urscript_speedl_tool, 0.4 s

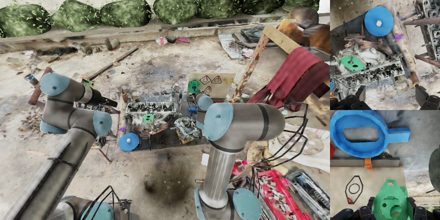R 228 752 762, 6 58 81, -100 0 7, 56. L -301 548 500, 18 85 50, -94 0 34, 82. Camera 924, -1 77 63, 100 2 0

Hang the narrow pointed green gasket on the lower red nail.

speedl(in_tool([0.019, -0.045, 0.016, 0.00, 0.00, 0.00]), a=5) # right
rq_move(210) # right
speedl(in_tool([0.000, 0.000, 0.000, 0.00, 0.00, 0.00]), a=5) # left
rq_move(17) # left
